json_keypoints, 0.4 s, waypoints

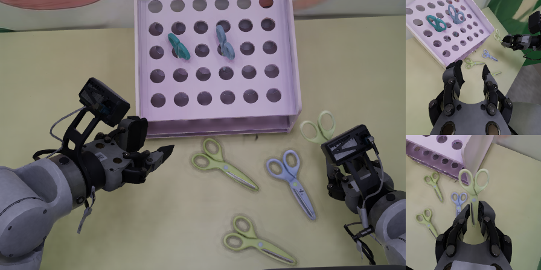R 394 -175 103, 67 34 -66, 47 -88 2, 18. L 397 118 202, 49 -69 -53, -61 -71 35, 42. Camera 186 46 1037, 26 0 -97, 0 -100 0
{"right": {"points": [313.5, -215.7, 182.2, 385.1, -157.9, 102.9, 402.8, -191.2, 103.6]}, "left": {"points": [338.7, 201.1, 265.8, 378.4, 96.3, 212.9, 416.5, 140.1, 191.0]}}

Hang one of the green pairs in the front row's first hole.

{"right": {"points": [296.4, -187.3, 180.3, 382.9, -120.6, 129.6, 394.0, -137.2, 130.6]}, "left": {"points": [347.3, 151.1, 248.8, 369.1, 35.7, 209.0, 411.0, 71.0, 178.9]}}
